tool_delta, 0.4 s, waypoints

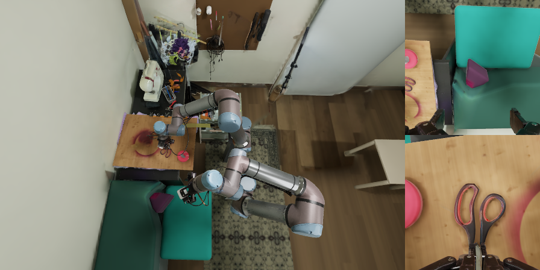R -272 1382 494, 0 100 -1, -98 0 20, 8. L -88 1045 115, -44 90 -3, 0 -3 -100, 87. Camera 1450, 0 93 38, 100 0 0

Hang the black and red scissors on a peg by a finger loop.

R501501532500500500536 L500500500500500500501
